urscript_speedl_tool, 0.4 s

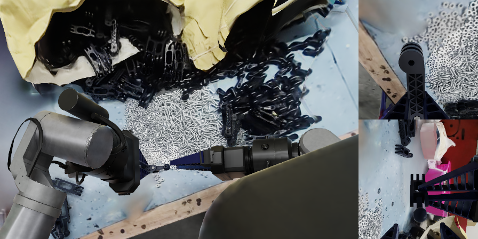R -3 868 183, -95 31 -6, -31 -95 -2, 40. L -73 881 178, 30 95 2, -6 0 100, 14. Camera 998, 0 95 31, 100 0 0

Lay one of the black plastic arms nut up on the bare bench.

speedl(in_tool([0.000, 0.000, 0.000, 0.00, 0.00, 0.00]), a=5) # right
rq_move(156) # right
speedl(in_tool([0.100, -0.054, 0.009, -0.03, 0.27, -0.35]), a=5) # left
rq_move(255) # left
